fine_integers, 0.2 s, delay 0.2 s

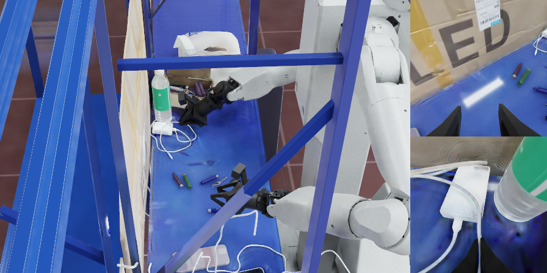R 496 -234 26, 74 -7 -67, 1 -99 12, 2. L 400 225 146, 82 -50 -29, -55 -82 -14, 37. Camera 503 1522 1564, -4 -74 -68, -100 5 0
49551,-23367,2562,27828,878,12225,222,40039,22534,14636,22067,-7922,17121,3680

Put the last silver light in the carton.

49665,-24695,2899,27608,1698,12194,0,40018,22510,14623,22062,-7911,17121,3754
